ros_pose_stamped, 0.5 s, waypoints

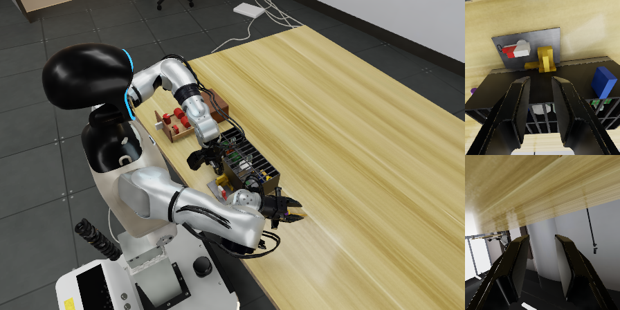R 325 -234 120, 81 -33 -48, 47 86 21, 27. L 221 4 96, 13 -3 -99, 8 100 -2, 21. Camera -16 -480 790, 33 56 -76, 86 -51 0
right_pose: {position: {x: 0.3249, y: -0.2344, z: 0.1198}, orientation: {x: 0.262, y: 0.820, z: -0.036, w: 0.507}}
right_gripper: {position: 0.0270}
left_pose: {position: {x: 0.2212, y: 0.0038, z: 0.0958}, orientation: {x: 0.040, y: 0.997, z: -0.012, w: 0.068}}
left_gripper: {position: 0.0212}

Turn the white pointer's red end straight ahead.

right_pose: {position: {x: 0.3250, y: -0.2344, z: 0.1198}, orientation: {x: 0.262, y: 0.820, z: -0.036, w: 0.507}}
right_gripper: {position: 0.0275}
left_pose: {position: {x: 0.2053, y: -0.0191, z: 0.0881}, orientation: {x: 0.393, y: 0.914, z: -0.066, w: 0.076}}
left_gripper: {position: 0.0301}
